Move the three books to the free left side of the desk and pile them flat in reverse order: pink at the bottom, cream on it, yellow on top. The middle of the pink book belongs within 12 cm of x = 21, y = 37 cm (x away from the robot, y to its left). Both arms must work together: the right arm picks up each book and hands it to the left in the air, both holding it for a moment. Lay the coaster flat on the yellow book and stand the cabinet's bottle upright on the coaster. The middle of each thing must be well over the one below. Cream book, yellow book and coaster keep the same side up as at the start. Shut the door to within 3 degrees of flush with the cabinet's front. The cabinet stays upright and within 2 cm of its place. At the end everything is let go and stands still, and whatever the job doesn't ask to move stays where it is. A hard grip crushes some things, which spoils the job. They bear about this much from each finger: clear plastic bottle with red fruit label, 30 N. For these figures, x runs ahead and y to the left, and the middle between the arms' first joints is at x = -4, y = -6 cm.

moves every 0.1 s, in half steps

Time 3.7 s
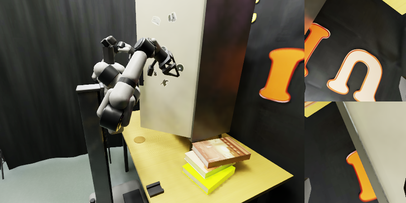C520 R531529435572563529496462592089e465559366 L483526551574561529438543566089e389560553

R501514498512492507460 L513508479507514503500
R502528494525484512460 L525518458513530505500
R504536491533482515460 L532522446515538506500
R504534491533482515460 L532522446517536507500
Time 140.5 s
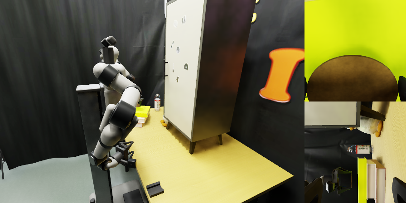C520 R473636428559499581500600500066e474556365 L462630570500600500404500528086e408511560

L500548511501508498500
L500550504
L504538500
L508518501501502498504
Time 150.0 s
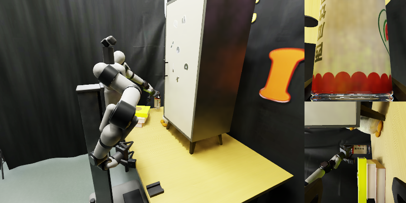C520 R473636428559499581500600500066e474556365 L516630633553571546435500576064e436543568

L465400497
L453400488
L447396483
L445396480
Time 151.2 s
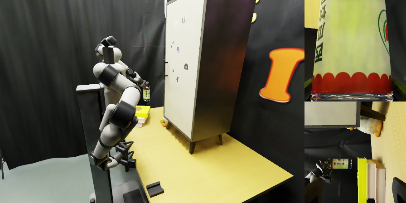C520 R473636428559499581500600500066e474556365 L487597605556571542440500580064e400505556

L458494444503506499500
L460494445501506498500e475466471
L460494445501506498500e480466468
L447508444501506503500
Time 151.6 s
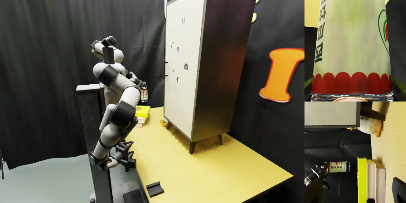C520 R473636428559499581500600500066e474556365 L480596593560570540445500583064e395500550

L442514440499506504500
L463498448500506500500
L481494467
L483496474501504498500
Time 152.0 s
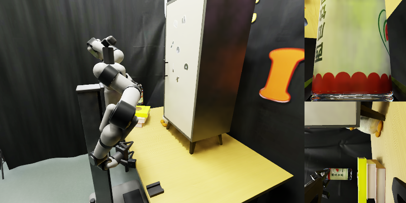C520 R473636428559499581500600500066e474556365 L472598584559571537447499585064e391497544

L483496474503504497500
L481498471501504498500
L487496478
L490494483
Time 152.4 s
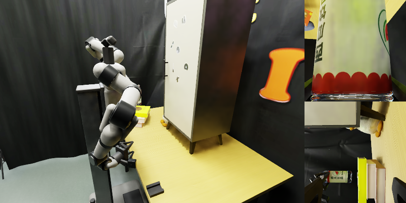C520 R473636428559499581500600500066e474556365 L468598579560571537449499586064e389495541

L491496484501502498500e481504484
L494494487e480506485
L499492491503504499500
L499496491
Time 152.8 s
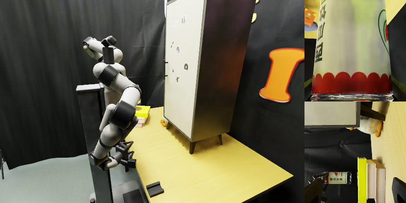C520 R473636428559499581500600500066e474556365 L467597577561570536450499586064e387495538

L494500487
L495498491
L500496496e490504494
L503496497e491506496
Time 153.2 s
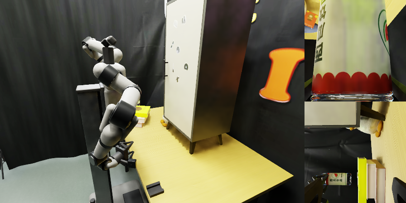C520 R473636428559499581500600500066e474556365 L465597575561571536449499586064e386495537

L505496498
hold
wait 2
L502520501
L504540501
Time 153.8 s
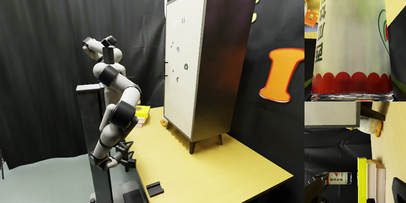C520 R473636428559499581500600500066e474556365 L466598575562570536450499587064e386496538

L501542498
L500534496
L501522498
L498520499
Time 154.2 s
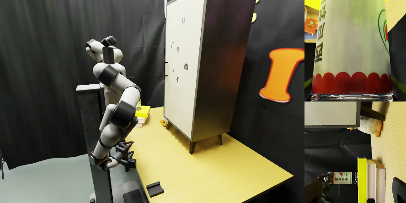C520 R473636428559499581500600500066e474556365 L467604575562570536451499587064e389499544

L498512499498500499526
L498506499500500500526
L498502499500500500517
hold
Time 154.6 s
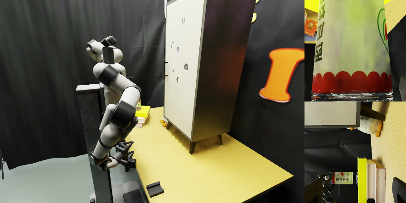C520 R473636428559499581500600500066e474556365 L467606576562570536451499587089e390500544

hold
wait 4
L479486487
L460474477
L451466476
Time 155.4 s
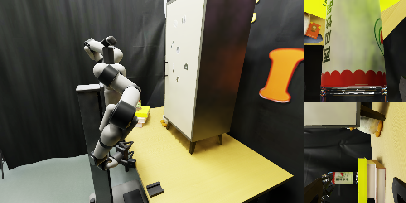C520 R473636428559499581500600500066e474556365 L461604572561571535451499587089e387497540

L464466483
L472472484
L484484491e473498465
L486486492e474502468
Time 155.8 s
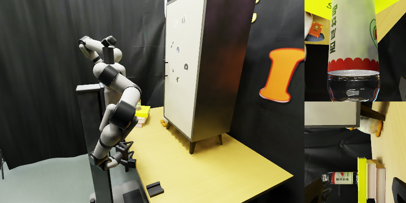C520 R473636428559499581500600500066e474556365 L456601569561571535450500587089e382495532

L490482494
L486484497
L489488491
L491488490
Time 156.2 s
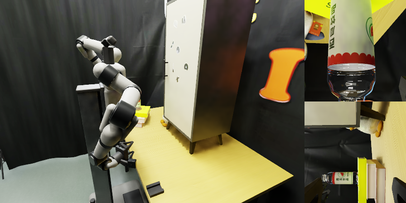C520 R473636428559499581500600500066e474556365 L453598568561570536451499587089e380494526

L490490492
L491490494e483504474
L492490493e483504474
L498490499
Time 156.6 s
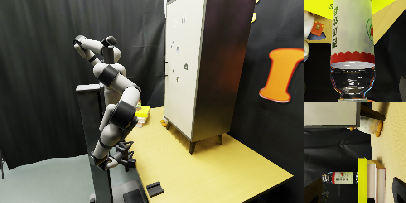C520 R473636428559499581500600500066e474556365 L451597567561571536451499587089e377494523

L499494502
L503496499
L503496499
L503496499
L503496499
L503496499
